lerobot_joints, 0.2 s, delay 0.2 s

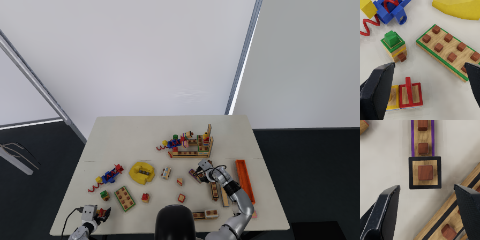R joints -73 -61 51 11 58 64 27, 358 -157 82, 36 33 -87, 66 -75 0, 47. L joints 23 44 59 -23 -30 51 -53, 202 349 120, 82 -15 -55, -18 -98 0, 66. Camera -64 -9 1015, 67 -3 -74, -4 -100 0
{"right_j1.pos": -72.7, "right_j2.pos": -61.5, "right_j3.pos": 51.5, "right_j4.pos": 11.2, "right_j5.pos": 58.1, "right_j6.pos": 64.0, "right_j7.pos": 27.1, "right_grip.pos": 57, "left_j1.pos": 22.6, "left_j2.pos": 43.6, "left_j3.pos": 58.6, "left_j4.pos": -22.7, "left_j5.pos": -30.4, "left_j6.pos": 51.5, "left_j7.pos": -53.3, "left_grip.pos": 79}

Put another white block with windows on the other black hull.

{"right_j1.pos": -72.7, "right_j2.pos": -61.5, "right_j3.pos": 51.5, "right_j4.pos": 11.2, "right_j5.pos": 58.1, "right_j6.pos": 64.0, "right_j7.pos": 27.1, "right_grip.pos": 58, "left_j1.pos": 13.1, "left_j2.pos": 45.7, "left_j3.pos": 51.0, "left_j4.pos": -31.9, "left_j5.pos": -34.6, "left_j6.pos": 64.9, "left_j7.pos": -44.1, "left_grip.pos": 81}
